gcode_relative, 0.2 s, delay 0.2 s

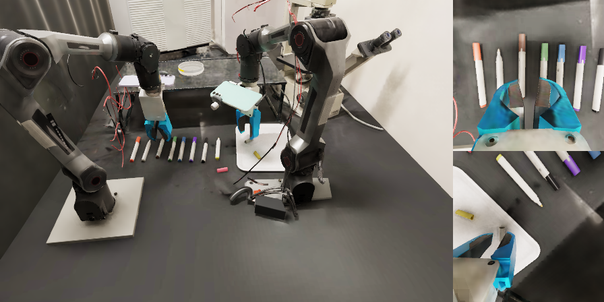R 250 -172 39, 1 0 -100, 84 55 1, 27. L 230 117 61, 24 0 -97, -10 -100 -2, 28. Camera -499 -22 569, 78 -8 -62, -11 -99 -1

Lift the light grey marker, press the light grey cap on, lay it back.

T1 G91 G1 X0.0 Y0.0 Z0.0 A0.0 B0.0 C0.0 S27.4
T2 G91 G1 X-0.4 Y13.9 Z-11.2 A-0.1 B0.3 C0.4 S27.6
